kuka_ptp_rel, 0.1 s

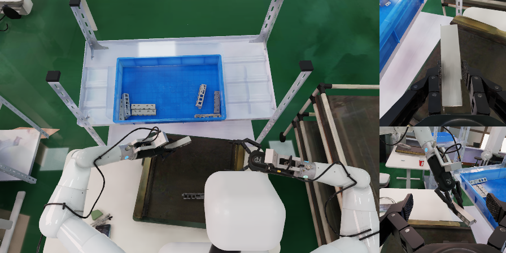R joints 66 -33 -24 74 -37 -82 6, 392 -64 539, 22 97 -9, 96 -20 18, 99. L joints -86 35 54 -71 67 66 -24, 524 133 340, 40 -68 -61, -91 -39 -15, 30. Camera 59 58 1363, 48 1 -88, 1 -100 -1

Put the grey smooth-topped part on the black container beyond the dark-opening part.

L: PTP_REL {A1 1.78, A2 0.42, A3 0.01, A4 -0.22, A5 -0.04, A6 -1.11, A7 1.16}
L: GRIP(0.0)
